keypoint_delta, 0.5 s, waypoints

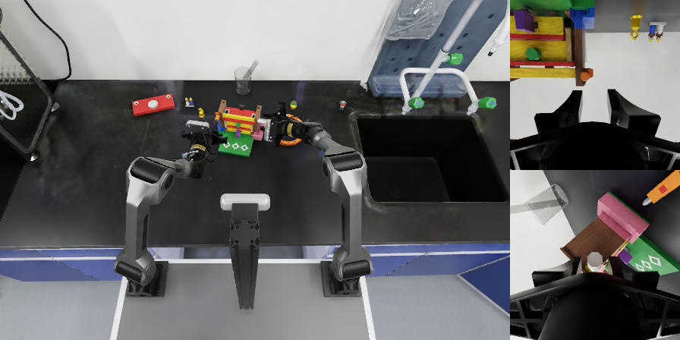R 55 929 743, -68 45 57, -12 70 -70, 36. L -150 913 721, 17 16 97, -99 1 17, 31. Camera 1038, 2 87 50, 100 -2 0

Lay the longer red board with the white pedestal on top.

R503500499502499505501505499 L443486526463501503525496498
